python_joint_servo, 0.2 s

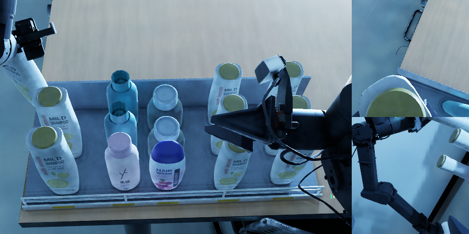R joints 7 84 60 30 -78 72, 324 -85 328, 6 100 0, 38 -2 -93, 85. L joints -13 116 136 -72 -18 -27, 488 248 296, 63 17 -76, 34 -94 7, 45. Camera 5 1 872, 52 -4 -85, -1 -100 4
right.servo_j([0.130, 1.470, 1.051, 0.523, -1.367, 1.249])
right.gripper.move(0.085)
left.servo_j([-0.233, 2.027, 2.380, -1.249, -0.317, -0.471])
left.gripper.move(0.045)

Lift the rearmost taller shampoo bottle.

right.servo_j([0.130, 1.458, 1.055, 0.527, -1.367, 1.119])
left.servo_j([-0.194, 1.955, 2.389, -1.217, -0.244, -0.454])
left.gripper.move(0.000)
